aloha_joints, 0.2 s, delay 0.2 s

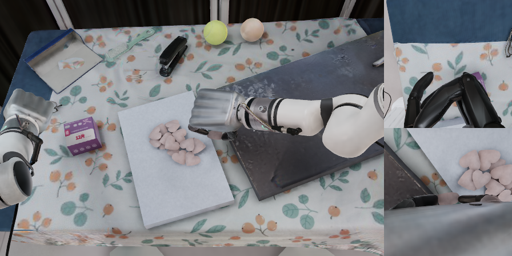R joints 85 -85 -8 -84 -71 35 -21, 395 31 71, -8 3 -100, 27 96 1, 30, tips -13 96 121, -24 123 139, -27 82 85, -45 82 84, -55 84 62. L joints -74 -69 29 -117 3 74 50, 371 417 105, -13 11 -99, 99 -2 -13, 50, tips 31 88 123, 48 129 135, 39 81 78, 58 80 75, 65 81 53. Camera 21 16 740, 50 8 -86, 4 -100 -7
[-1.294, -1.204, 0.511, -2.038, 0.051, 1.299, 0.870, 0.53, 0.031, 0.088, 0.123, 0.048, 0.129, 0.135, 0.039, 0.081, 0.078, 0.058, 0.080, 0.075, 0.065, 0.081, 0.053, 1.483, -1.482, -0.137, -1.466, -1.242, 0.609, -0.362, 0.31, -0.013, 0.096, 0.121, -0.024, 0.123, 0.139, -0.027, 0.082, 0.085, -0.045, 0.082, 0.084, -0.055, 0.084, 0.062]

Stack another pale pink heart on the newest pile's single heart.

[-1.294, -1.204, 0.511, -2.038, 0.051, 1.299, 0.870, 0.58, 0.031, 0.088, 0.123, 0.048, 0.129, 0.135, 0.039, 0.081, 0.078, 0.058, 0.080, 0.075, 0.065, 0.081, 0.053, 1.413, -1.427, -0.174, -1.401, -1.334, 0.620, -0.237, 0.14, -0.013, 0.095, 0.122, -0.024, 0.124, 0.139, -0.027, 0.082, 0.085, -0.045, 0.082, 0.084, -0.055, 0.084, 0.062]
